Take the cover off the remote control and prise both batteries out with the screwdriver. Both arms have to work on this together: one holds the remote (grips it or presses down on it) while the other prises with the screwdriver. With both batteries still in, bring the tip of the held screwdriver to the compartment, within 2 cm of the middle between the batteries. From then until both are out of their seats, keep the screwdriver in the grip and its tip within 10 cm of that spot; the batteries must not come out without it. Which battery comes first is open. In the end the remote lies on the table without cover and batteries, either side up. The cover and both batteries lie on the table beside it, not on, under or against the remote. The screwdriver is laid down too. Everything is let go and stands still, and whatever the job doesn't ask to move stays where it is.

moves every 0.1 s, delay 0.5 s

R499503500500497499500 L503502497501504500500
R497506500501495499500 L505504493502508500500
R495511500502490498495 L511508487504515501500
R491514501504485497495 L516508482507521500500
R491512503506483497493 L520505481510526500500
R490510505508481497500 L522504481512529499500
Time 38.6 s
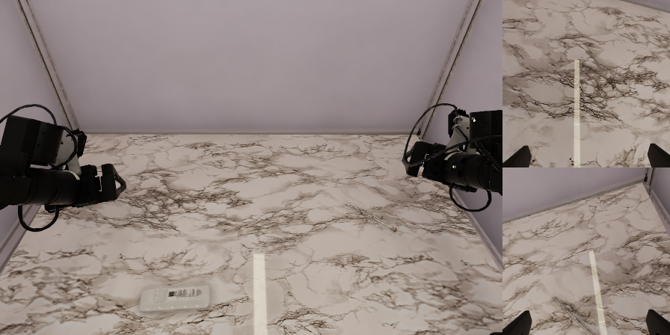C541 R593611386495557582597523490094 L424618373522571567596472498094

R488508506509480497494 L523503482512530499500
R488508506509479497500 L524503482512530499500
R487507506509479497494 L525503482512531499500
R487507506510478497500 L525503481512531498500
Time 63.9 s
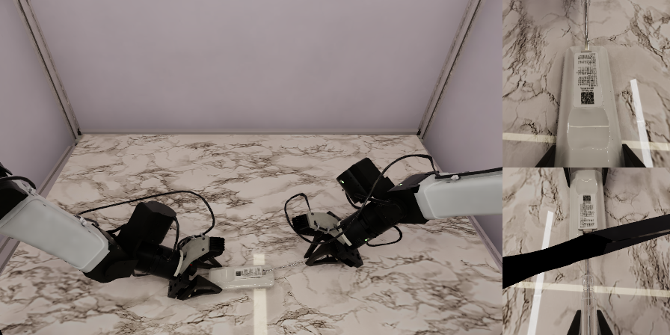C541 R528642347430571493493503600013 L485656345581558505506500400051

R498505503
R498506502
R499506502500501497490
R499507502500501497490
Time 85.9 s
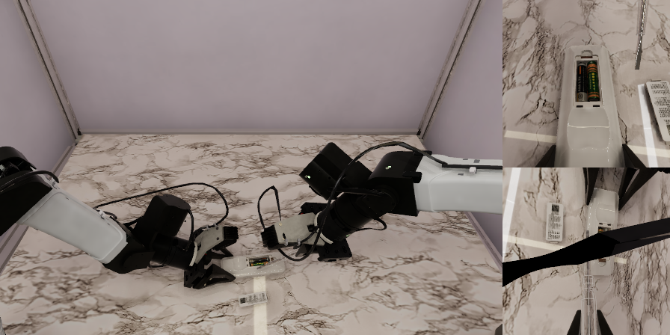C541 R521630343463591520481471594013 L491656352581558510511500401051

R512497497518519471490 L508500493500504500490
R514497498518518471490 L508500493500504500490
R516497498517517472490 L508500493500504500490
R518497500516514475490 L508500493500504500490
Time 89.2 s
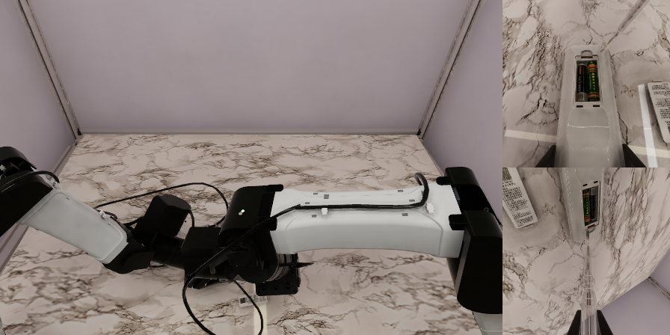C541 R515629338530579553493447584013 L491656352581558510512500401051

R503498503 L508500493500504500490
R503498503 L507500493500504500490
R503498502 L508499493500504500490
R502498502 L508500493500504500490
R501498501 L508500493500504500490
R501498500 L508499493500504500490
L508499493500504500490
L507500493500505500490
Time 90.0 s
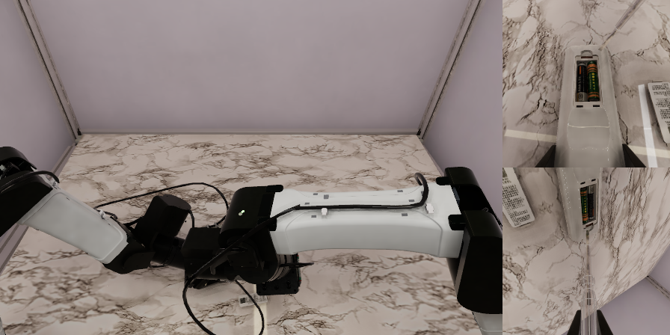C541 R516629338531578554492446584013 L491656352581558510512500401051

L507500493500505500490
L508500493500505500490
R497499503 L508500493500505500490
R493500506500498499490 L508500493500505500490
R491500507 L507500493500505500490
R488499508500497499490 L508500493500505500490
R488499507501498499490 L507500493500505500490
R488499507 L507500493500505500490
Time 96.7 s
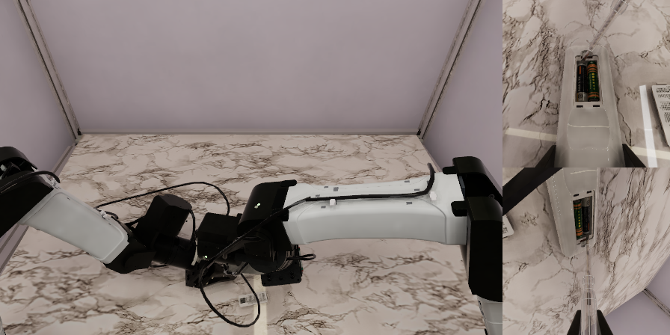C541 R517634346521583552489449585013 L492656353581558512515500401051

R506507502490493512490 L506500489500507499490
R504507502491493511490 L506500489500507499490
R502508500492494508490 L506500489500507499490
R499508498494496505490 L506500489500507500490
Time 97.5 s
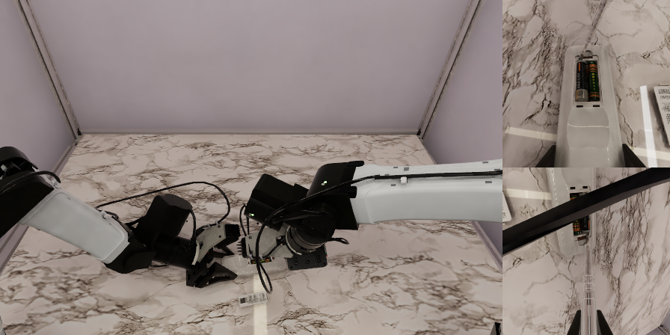C541 R522634349499590545489456589013 L492656353581558512515500401051

R499507495496499502490 L506500489500507499490
R498507495495499502490 L506500489500507499490
R499507496495499502490 L506500489500507499490
R498507495495499502490 L506500489500507499490
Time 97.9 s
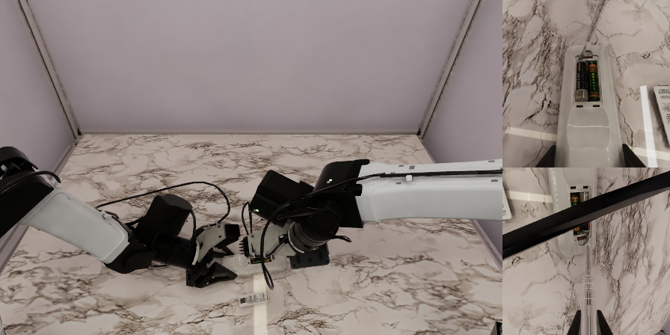C541 R522634349498590544488456589013 L492656353581558512515500401051

R498507495495499502490 L506500489500507500490
R499507495495499502490 L506500489500507500490
R499507495495499502490 L506500489500507499490
R496505493500500497490 L506500489500507499490
R494504491505502491490 L506500489500507500490
R494503491505502491490 L506500489500507499490
R494504493506504490490 L506500489500507499490
R495506493505506492490 L506500489500507499490
R495505493503506495490 L506500489500507499490
R496506494504507494490 L506500489500507500490
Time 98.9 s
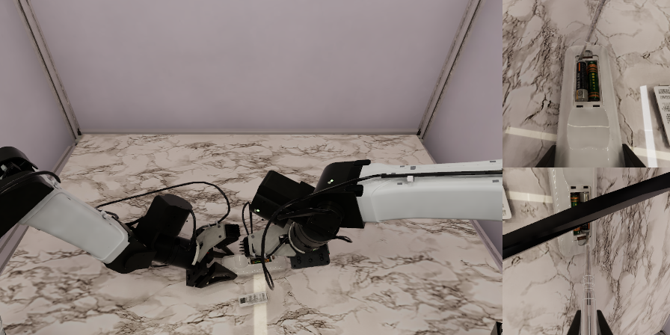C541 R522634349499589545487455588013 L492656353581558512515500401051

R497506494504508494490 L506500489500507499490
R495506494503506495490 L506500489500507499490
R497507496502506496490 L506500489500507499490
R498508497500505498490 L506500489500507499490
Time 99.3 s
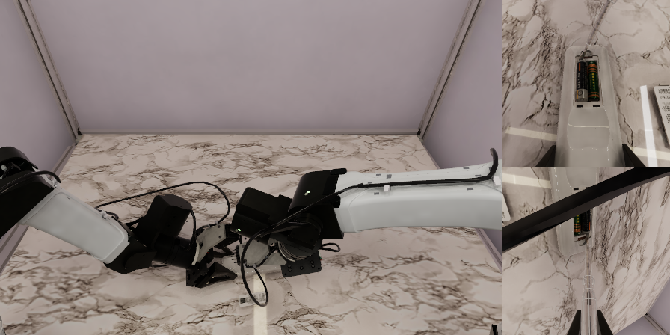C541 R519634347510585552483449585013 L492656353580558512515500401051

R498507498499504499490 L506500489500507499490
R499506498499503499490 L506500489500507499490
R500506499 L506500489500507499490
R500506499 L506500489500507499490
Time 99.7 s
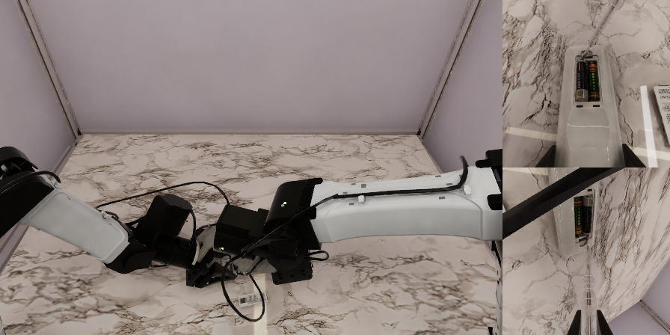C541 R518634346517581557483446582013 L492656353580558512515500401051

R500505499 L506500489500507499490
R500505499 L506500489500507499490
R500505499 L506500489500507499490
R500505499 L506500489500507499490
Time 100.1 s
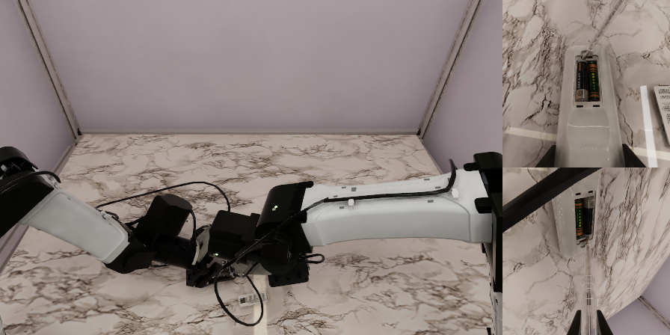C541 R517635346519580556484446582013 L492656353580558512515500401051

R501505499 L506500489500507499490
R501505499 L506500489500507500490
R501504499 L506500489500507499490
R501504499 L506500489500507499490
R501504499 L506500489500507499490
R501504499 L506500489500507499490
R501504499 L506500489500507499490
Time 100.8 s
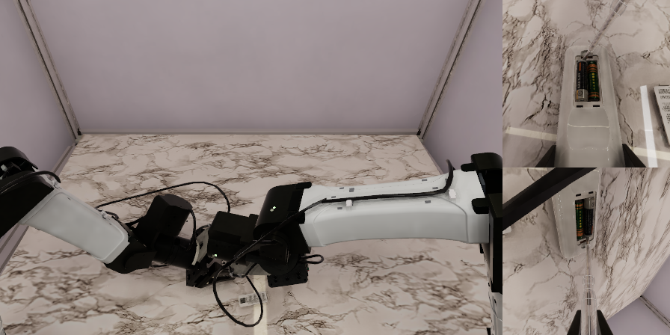C541 R517635346519580556485446583013 L492656353581558512515500401051

R501504499 L506500489500507499490
R501503499 L506500489500507499490
R501503499 L506500489500507499490
R501503499 L506500489500507499490
R501503499 L506500489500507499490
R501503499 L506500489500507499490
R501503499 L506500489500507500490
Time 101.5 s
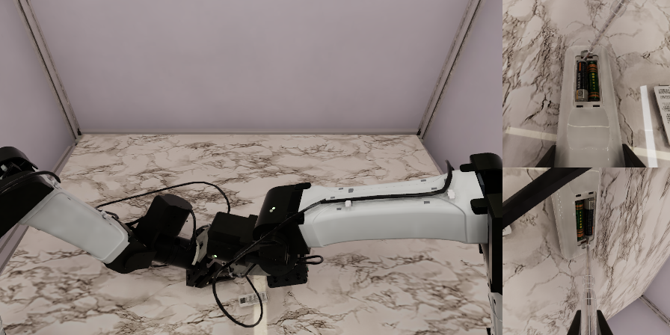C541 R517635346519580556486446583013 L492656353580558512515500401051

R501503499 L506500489500507500490
R501502499 L506500489500507499490
R501502499 L506500489500507499490
R501502499 L506500489500507499490
R501502499 L506500489500507499490
R501502499 L506500489500507499490
R501502499 L506500489500507499490
R505502502495497505490 L506500489500507500490
R509503505491494511490 L506500489500507500490
R512503509487491516490 L506500489500507499490
R512503513483489519490 L506500489500507499490
R509504512483487516490 L506500489500507499490
R507504510486487512490 L506500489500507499490
R506503508489488509490 L506500488500508500490
R505502507490489508490 L506500488500508500490
R503502504493491506490 L506500489500507499490
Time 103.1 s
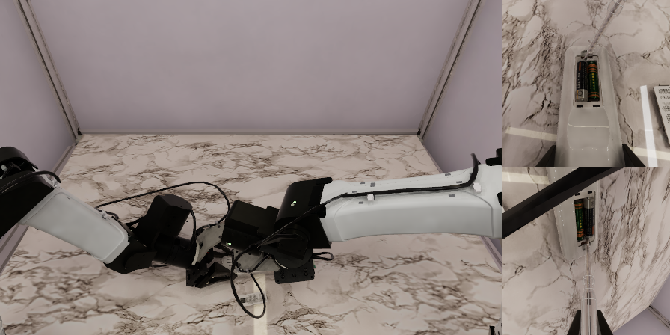C541 R520636348506587549490451587013 L492656353580558512515500401051

R503502504494491506490 L506500489500507500490
R503503504494491506490 L506500489500508500490
R503503505493490508490 L506500489500507499490
R502503504493490508490 L506500489500507499490
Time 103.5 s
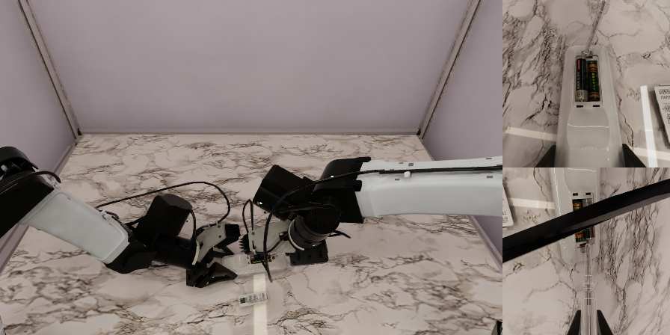C541 R522636351491593536488463592013 L492656353580558512515500401051

R501502502496492506490 L506500489500507499490
R500502499499494503490 L506500489500508500490
R500501498500495501490 L506500489500507500490
R500500498501496501490 L506500489500507499490
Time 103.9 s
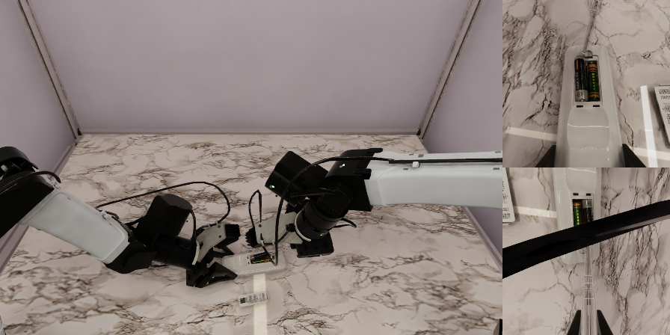C541 R523637353484595528485469594013 L492656353580558512515500401051

R500500498501496501490 L506500489500508499490
R500500497501497501490 L506500489500508499490
R500500497501497501490 L506500489500507499490
R500500497501497501490 L506500488500508499490
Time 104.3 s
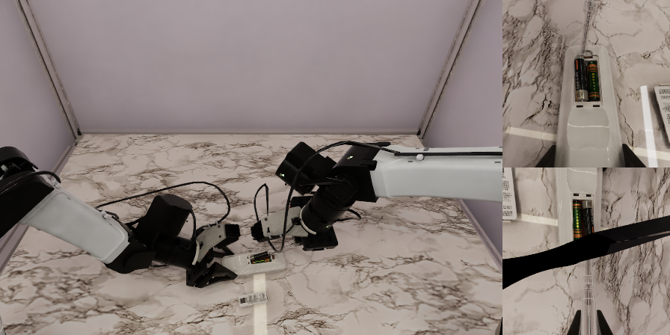C541 R523637354479595523483473595013 L492656353580558512515500401051

R500500497501497501490 L506500488500507500490
R500500497501497501490 L506500488500508500490
R500500497 L506500489500508499490
R500500497501497501490 L506500489500507500490
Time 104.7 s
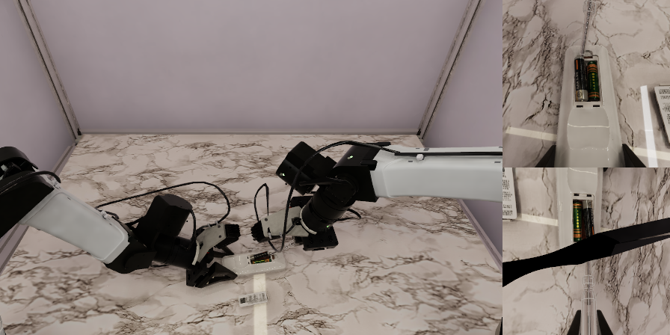C541 R523637355479595523482473595013 L492656353580558512515500401051

R500500497 L506500488500507500490
R500500497 L506500489500507499490
R500500497 L506500489500508499490
R501502497497501505490 L506500489500508499490
R502505496493505509490 L506500488500508500490
R502507496489508513490 L506500488500508499490
R502508495486510515490 L506500489500507500490
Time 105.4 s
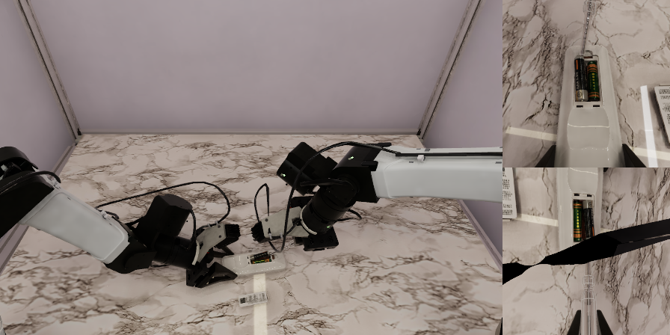C541 R523638355478595524482472594013 L492656353580558512515500401051

R500508494487511516490 L506500488500508500490
R499509492489511516490 L506500488500508499490
R497508491490511515490 L506500489500507499490
R497508492491511515490 L506500489500507499490
R496507492491510514490 L506500488500508500490
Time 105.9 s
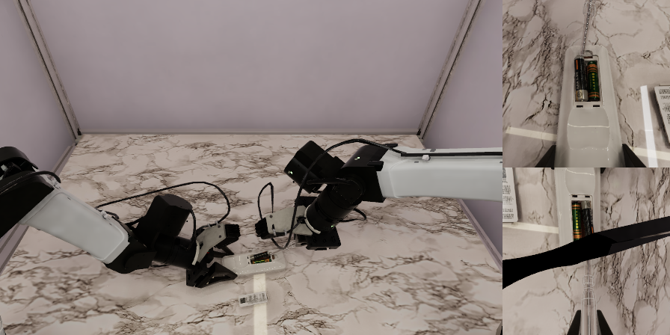C541 R524639355471594518489478597013 L492656353580558512515500401051

R497507491491509514490 L506500489500507500490
R498504493492509514490 L506500489500507499490
R499504493492509514490 L506500489500507499490
R499503494496506518490 L506500488500507500490
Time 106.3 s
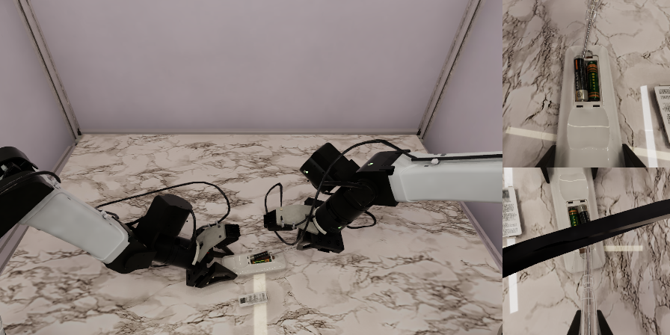C541 R525641354459590513503487599013 L492656353580558512515500401051

R501503494499504522490 L506500488500508499490
R502502497501500523490 L506500489500507499490
R501500500502497522490 L506500489500507499490
R499497507502492517490 L506500489500507499490
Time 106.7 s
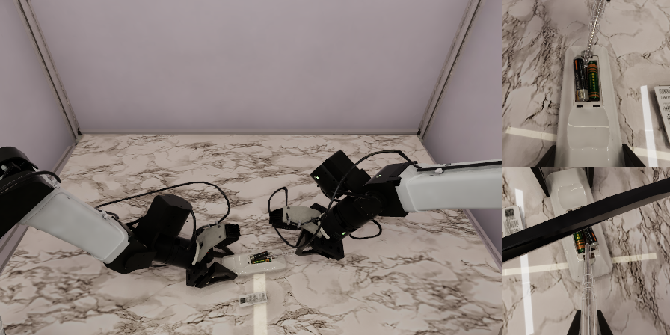C541 R524644353447584510512496599013 L492656353580558512515500401051

R498495513502489514490 L506500489500507500490
R496495519503486509490 L506500488500507499490
R495493523504485506490 L506500489500507499490
R494492528505484503490 L506500489500507499490
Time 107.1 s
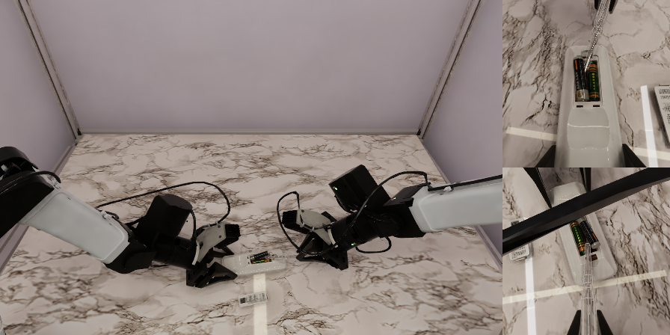C541 R525647352431572510515501599013 L492656353580558512515500401051

R496491530506483501490 L506500489500507500490
R497488533507482499490 L506500488500507500490
R499485536509482497490 L506500488500508500490
R501479534513482492490 L506500487499508499490
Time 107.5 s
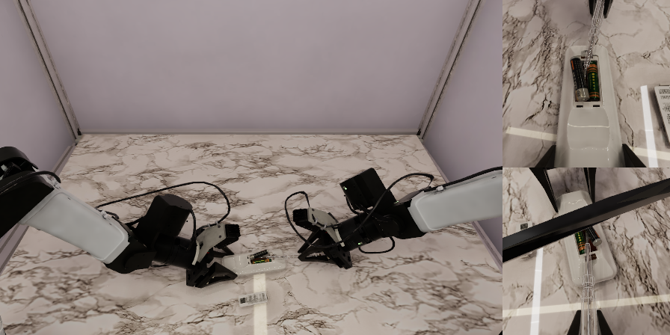C541 R525649355423564499504506600013 L492656353580558512515500401051

R502473530515482489490 L506500486499509499490
R502468524517482486490 L506500485499509499490
R502467521517481485490 L506500485499510499490
R500469512515480484490 L506500484499510499490
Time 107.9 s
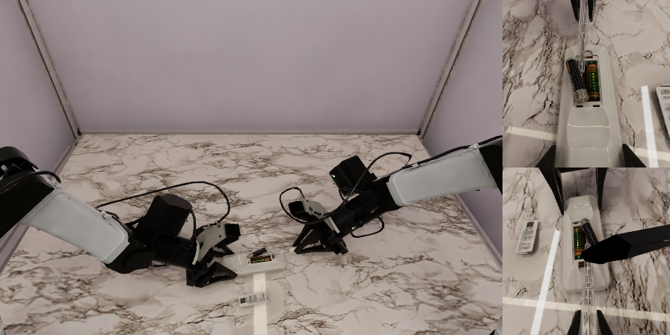C541 R524649360424562481485512598013 L492656354580558513516500401051

R500472501511479483490 L506500484499510499490
R498475495510479483490 L506500484499510499490
R496474492510479483490 L506500484499510499490
R496475492512480483490 L506500484499510499490
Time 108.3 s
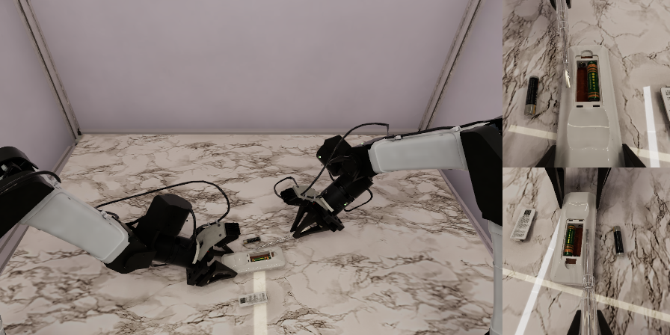C541 R523643369435572478471503596013 L492656354580558514517501401051

R496476492513481483490 L506500485499509500490
R495477492514481484490 L506500485499509500490
R495477492514482484490 L506500486499509499490
R495479494513484486490 L506500485498508499490
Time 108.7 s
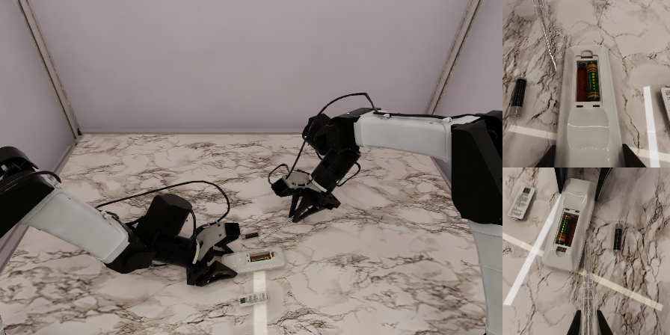C541 R522639371452584474454502589013 L492656354580558514517501401051

R496480495512486488490 L506500485498508499490
R499485497509490492490 L506500485498508500490
R501489499507494496490 L506500485498508499490
R501492500505497499490 L506500485498508499490
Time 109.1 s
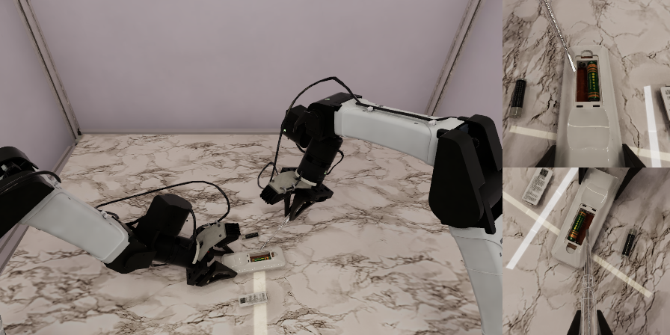C541 R520635369472593476439502580013 L492656354580558514516502401051

R498492501505498501490 L506500485498508499490
R497492500504498502490 L506500486498508499490
R495490501504498503490 L506500486498508499490
R495490502505498503490 L505500486498508500490
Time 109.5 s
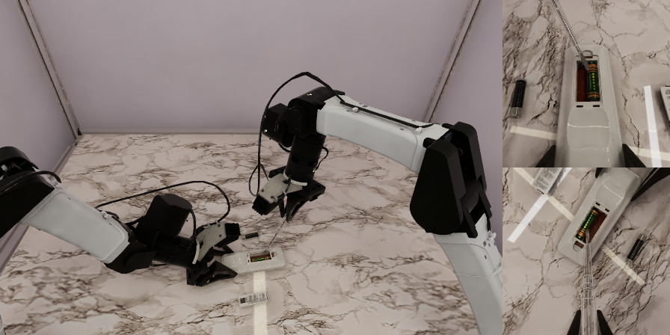C541 R519634367485597479432505573013 L492656354580558514516502401051

R495489502505498503490 L505500486498508499490
R495490502505498503490 L505500486498508499490
R495489502505498503490 L505500486498508499490
R495490502505498503490 L505500486498508499490
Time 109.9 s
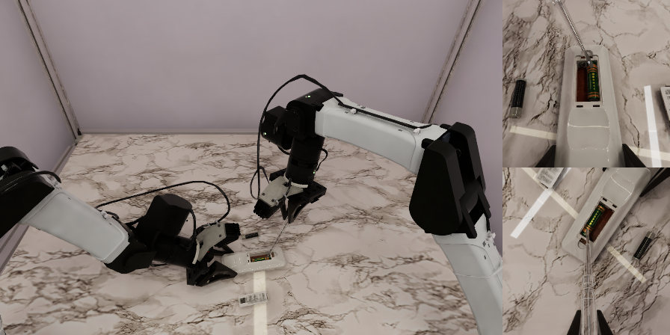C541 R520635367486597479431506572013 L492656354580558514516502401051

R495489502505498503490 L505500486498508499490
R495489502505498503490 L505500486498508499490
R495489502505498503490 L505500486498508499490
R495489502505498503490 L505500486498508499490
R495489502505498503490 L505500486498508499490
R496490503505498503490 L505500486498508499490
R495488505505497502490 L505500486498508499490
R494486508505496502490 L505500486498508499490
R494487508504497502490 L505500486498508499490
R494491507503498501490 L505500486498508499490
R498501501 L505500486498508499490
R499506499 L505500486498508499490
R499503498 L505500486497507499490
R498502498 L505500486497507499490
